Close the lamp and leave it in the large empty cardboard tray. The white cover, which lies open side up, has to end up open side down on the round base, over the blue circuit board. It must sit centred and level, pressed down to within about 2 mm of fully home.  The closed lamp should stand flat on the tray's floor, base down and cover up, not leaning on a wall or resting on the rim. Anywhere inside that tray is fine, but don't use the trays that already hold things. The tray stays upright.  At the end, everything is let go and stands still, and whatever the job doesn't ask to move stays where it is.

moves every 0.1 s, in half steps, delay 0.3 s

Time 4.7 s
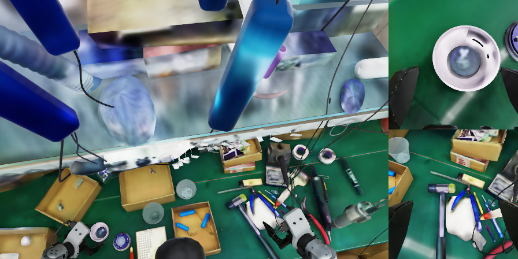C560 R555710297459558570586500550082e574707236 L406759291543575551577499436082e414717230

L512506509
L508504504
L506502502
L504502502
L504502502
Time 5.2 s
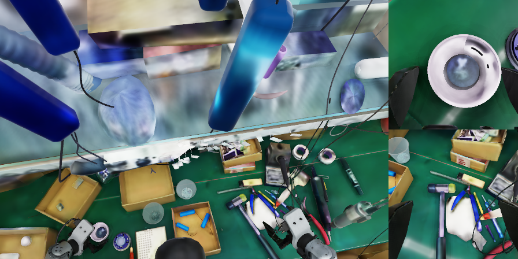C560 R555710297459558570586500550082e574707236 L408760293543575550577499436082e414717231

L504502500
hold
hold
L500500500500500500470
L500500500500500500470
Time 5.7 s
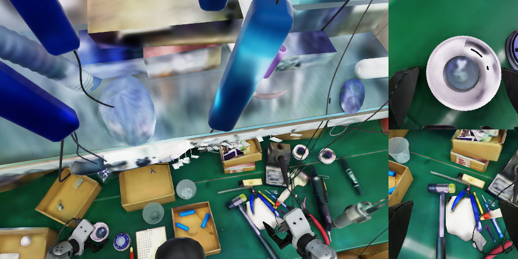C560 R555710297459558570586500550082e574707236 L409761293543575550577498436082e414718231

L500500500500500500482
L500500500502500500489
L500500500502500500489
L500500500500500500489
R486500503506494502500 L510476502498502492490
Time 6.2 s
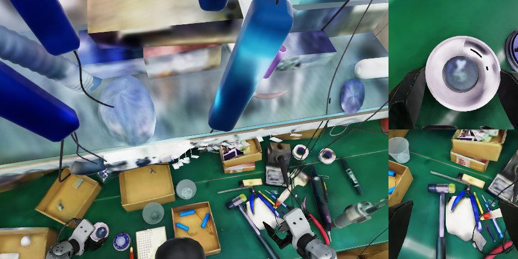C560 R555710297459558570586500550082e574707236 L409761293543575550577498436064e414718231

R474498507514490505500 L520454503495504482490
R462498508518484505500 L532430508495506472490
R455500510520482505500e492524492 L538422508494506468490
R460500508516484505500e493516486 L536430508495506472490
R458498508518482507500 L542432510496506470490
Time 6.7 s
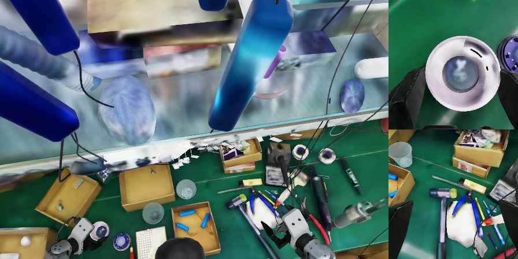C560 R552710298456553572585499553082e573710236 L410756293548573549576493436064e413716231

R455494510522480507500 L547432512496506468490
R455496510522482505500 L551432513494506468490
R455498510520482505500 L555438513492506468490e497464520
R453500510520482505500 L559440513492506468490e497464520
R455500510520480505500 L563440515494506468490
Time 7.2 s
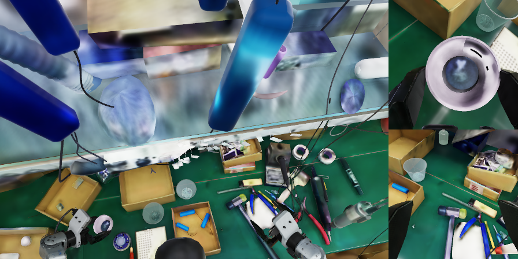C560 R544709300444540573578494563082e572716236 L419741296565562544570475433064e412710235

R455500510520482505500e488526501 L563440517494504466490
R455498510520482505500e488524501 L563440517492506468490
R454498508522482505500 L561444515490506467490
R453498510524480505500 L561450513488504467490
R451498510524480505500 L561454513486504465490
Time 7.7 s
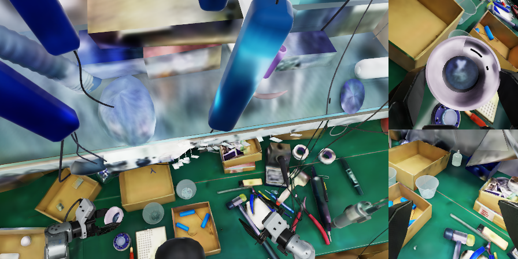C560 R534708302433526569569488571082e569723238 L432728300579548538559458431064e411704240

R454500508520480505500 L558458511486504467490
R448500507524478505500 L559464513484506463490
R439498509528476505500e481526519 L563466515484508459490
R454500506520482503500e490514509 L544474510490506469490
R454500506520480505500 L540482510490506469490
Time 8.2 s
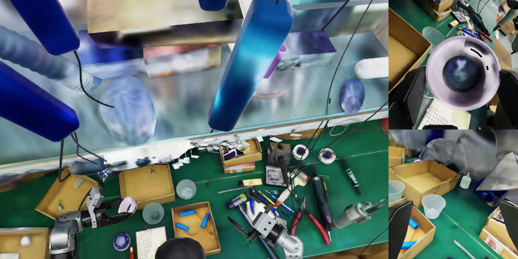C560 R525707304423510563560479577082e565730241 L445715304590529532544442431064e412704247

R448496507526478507500 L545484512490506465490
R433496509532472510500 L559478517490508455490
R429498508532472508500 L559476517490508455490
R429500508532470508500 L559474519492508454490
R430500506534470508500 L559474519492510454490e536564540
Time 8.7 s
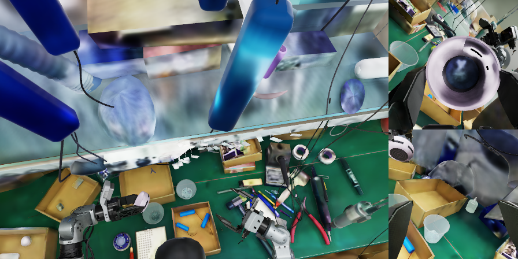C560 R515706306414495551550468580082e560735246 L457712307596507526523428435064e414711255

R430500504534470508500 L557474519492508454490e546568540
R434500503532472506500 L551474517492508458490
R450500499522480503500 L532476510495504472490
R458498498518482503500 L528482509497504476490
R462496496518484505500 L528484507497504478490e539534520
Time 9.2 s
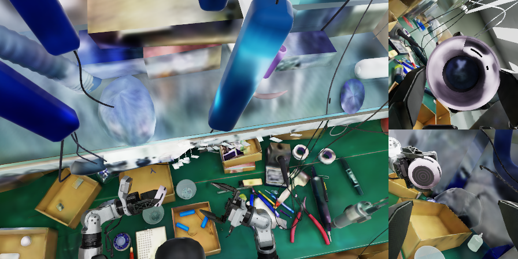C560 R501706310407478531538452579082e551741256 L471709311595476520492420441064e421724262

R462492496518484505500 L530486507497506478490e547538522
R468494496516486503500 L522488505499504482490
R476494493512490503500 L512494505500502492490
R480492493512490503500 L514492503500504492490
R480492491512490503500 L514492503501504490490
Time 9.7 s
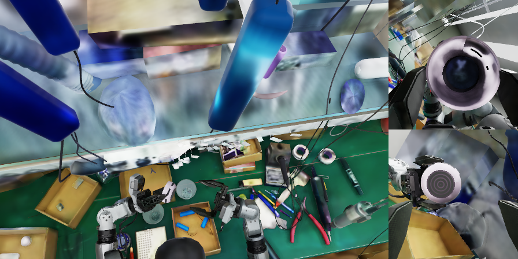C560 R494706311406473518531444577082e545742262 L477706313589459519475421444064e429733266

R478490493512490503500 L518490503501504488490e533518514
R478490493512490503500 L520488501501504488490e535518514
R476490493512490503500 L518490501501504490490
R482490493510490502500 L512492501
R486490491506492502500 L510494499
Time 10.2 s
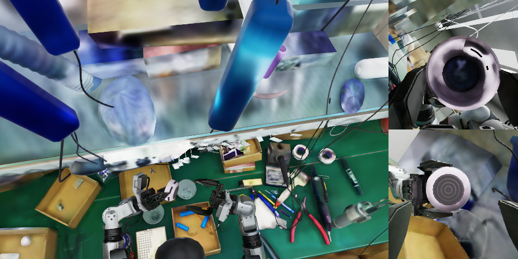C560 R491707312405471513529440575082e543742265 L479706314586452519469422446064e433735267

R491490490506494502500 L508492498
R491488488506496502500 L508490496
R493488490506496502500 L508490496
R493488490504496500500 L508490496
R494490492 L506492496
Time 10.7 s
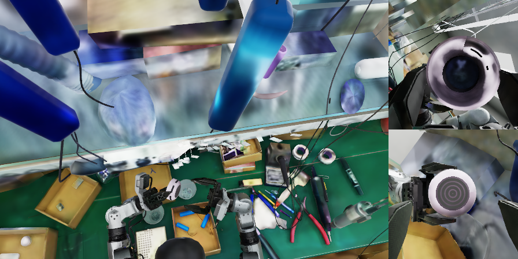C560 R489707312405470510527438574082e541742267 L480706315585451519467422447064e436737268

R496492494 L504496496
R498496498
hold
hold
hold
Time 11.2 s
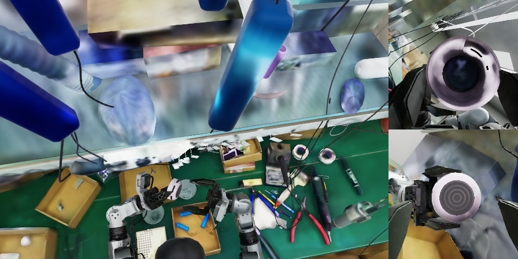C560 R488706311405470508526437573082e541742268 L481705314585450518466423446064e436737268

R490498505
R480496509
R471500513
R471506515
R471508515
R475508513
R482506509
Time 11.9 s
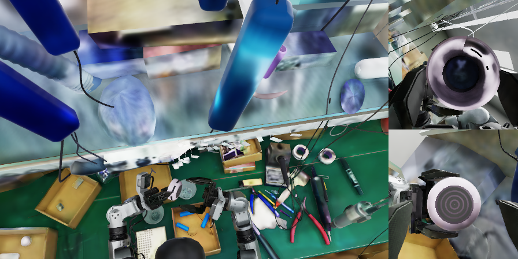C560 R485704312405468507526437573082e539742269 L481705314585450517466423446064e436737268

R486506507
R486504505
R484504507
R484504507
R486504507
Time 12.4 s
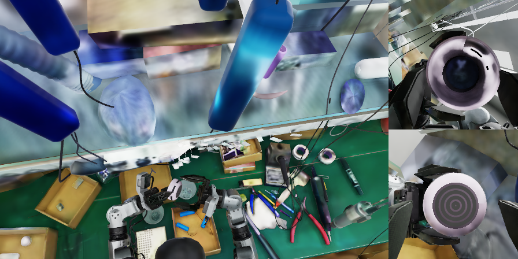C560 R481705314405469507526437573082e536741271 L481705314585450517465423446064e436737268

R490504503
R494504502
R498502502
hold
hold
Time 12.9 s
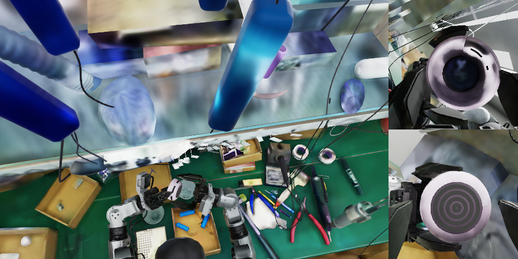C560 R478705315405469507526437573082e535741272 L481705314585450517465423446064e436737268

R498502502500500500470
R498502502500500500470
R500502500500500500482
R500500500500500500489
R500500500500500500489
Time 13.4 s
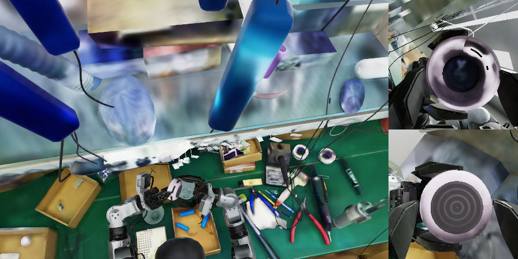C560 R478705315405469507526437573068e535741272 L481705314585450517465423446064e436737268

R500500500500500500489
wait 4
L500500500500500500518
L500500500500500500518
L498498502500500500514
hold
hold
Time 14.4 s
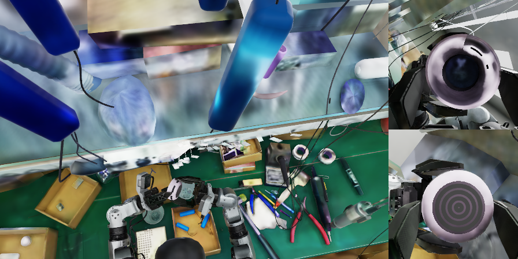C560 R478705315405469507526437573064e534741272 L481705314585450517465423446074e436737268

hold
hold
L478502507500498502500
L453506514500498504500
R492510496496500492490 L433516517503494512500
R483520489493500484490 L423522516505492518500
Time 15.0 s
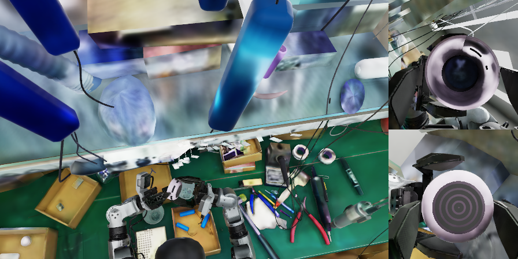C560 R478705315405469507526437573064e534741272 L481704314585449517465423446081e435736269

R483518489495500484490 L449522509501494516500
R475528483491500476490 L452526504503492522500
R467538480486500467490 L446526497507490528500
R457550472482498459490 L432532497512486541500
R453552472480498457490 L432532495514486543500
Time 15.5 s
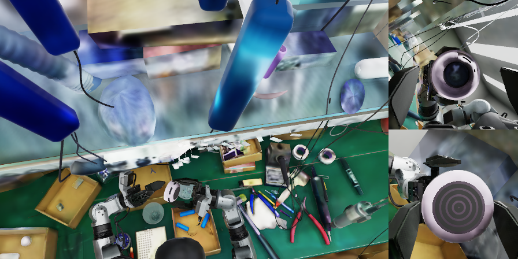C560 R475707314403476508521438575064e535741272 L468706317588456519474423442081e427728268

R451554470480500455490 L432534493514484545500
R453554472480500453490 L432534493514484545500
R455556472480500453490 L430534492514484543500
R457558472478500453490 L428536494512482543500
R457560470478502453490 L426536494512482543500
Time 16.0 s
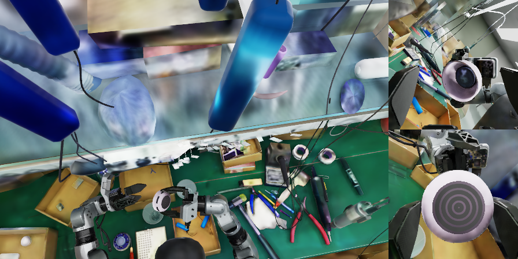C560 R466716308400506507503445583064e536740274 L454712315595481525502425434081e419720264

R459560472478502453490 L426536492514482545500
R459560472478502453490 L424536492514482545500e484466469
R461562476478502453490 L424534492514482545500
R463564478476504451490 L426530492514484543500
R465564478478506451490 L426532492514484541500
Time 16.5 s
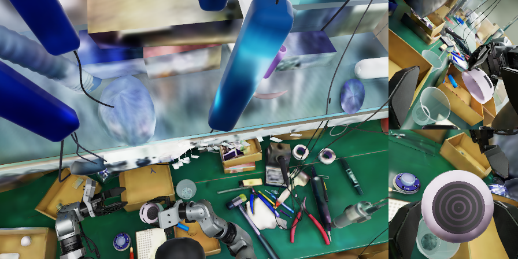C560 R456727301408539502485459590064e530734282 L439718313593508535532438429081e415713258

R465562478478506453490 L422532490514482543500
R469558482480506455490 L426530492512484541500
R480542493486506467490 L444518495510488531500
R486534493487504473490 L452514498509488526500
R486528491489502477490 L454514494507488524500
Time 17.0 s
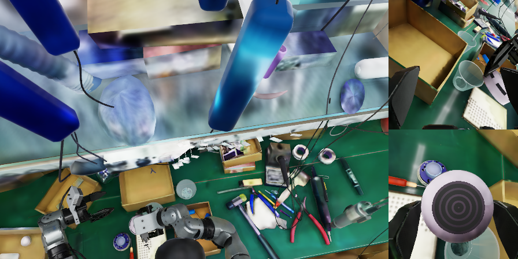C560 R446738294426567494473479594064e516725287 L424724311583530546556458428081e413708253

R482524493489502479490 L454514496507488524500
R486522495491504482490 L460510498507490520500
R492514500495504488490 L470506498503492516500
R494510500494502492490 L474506497501492514500e498484492
R494508500494502492490 L474506495501492512500
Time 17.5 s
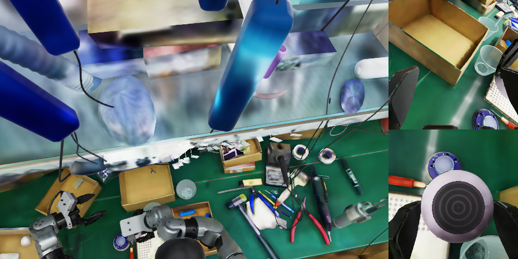C560 R442745291440579489472492596064e507720287 L415727310574541553565473429081e412707250

R492508498496500492490 L476506495503494510500
R492508498496502492490 L478508499503494510500
R492508498496502492490 L474506497501492512500
R492508498496502492490 L474506497501492510500
R496504502 L478504497502494508500
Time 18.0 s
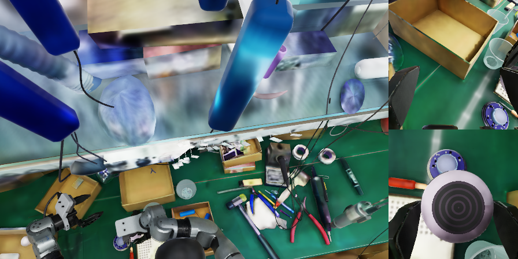C560 R440747290446583486472497596064e503717286 L412728310570545556568480430081e412706249

L484502497500494506500
L488504497498496504500
R500498504 L490502498
R500498502 L490502499
L490504498498496504500
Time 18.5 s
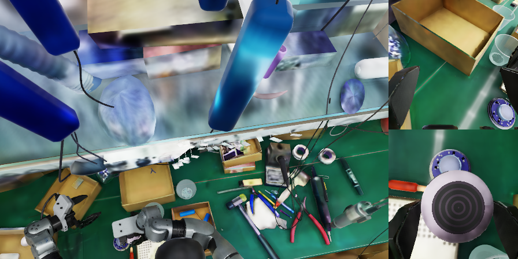C560 R439749289450585485472500596064e500716284 L410729310567546558570484431081e412706249

L490502498
L494500498
hold
hold
hold
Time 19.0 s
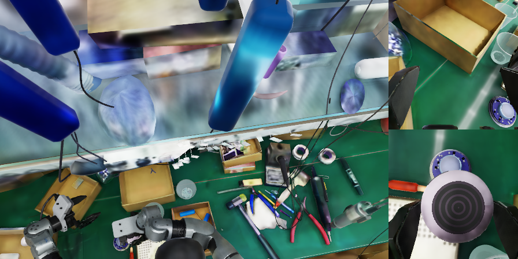C560 R439749289450585485472501596064e500716284 L409729309566548558571484432081e412706249

hold
R474506491
R451514482
R435522477
R443526485
R464522496
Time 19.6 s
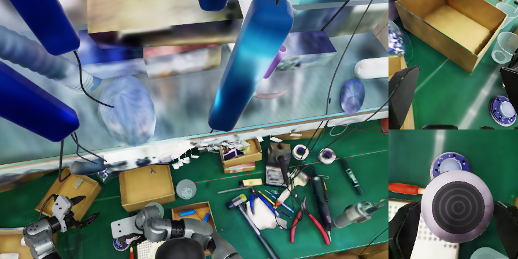C560 R437749288449585484471501596064e499715283 L409729309566548558572485432081e412705248

R486524501
R498528508
R500528504
R502528502
R502526502
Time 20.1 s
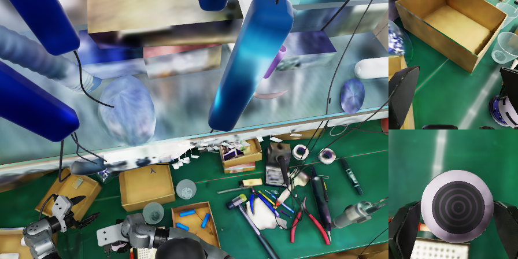C560 R427752284450585484472501596064e490711275 L409729309566548558572485432081e412705248

R502524502
R502522504
R502522502
R502522502
R502522502
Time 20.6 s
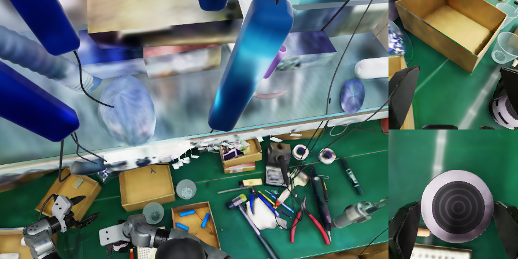C560 R427757284449584484473502596064e490713275 L409729309566548558572485432081e412705248

R502522502
R502522502
R504520502
R504518502
R502512502
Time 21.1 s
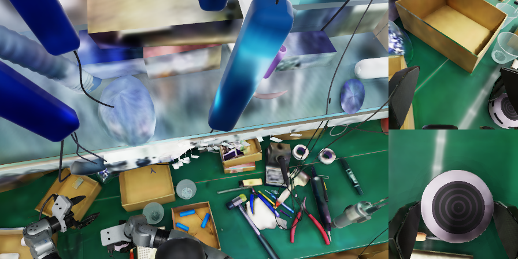C560 R427760284449584484472502596064e490714274 L409729309566548558572485432081e412705248

R504512502
R504510502
R504510500
R504510502
R504510502
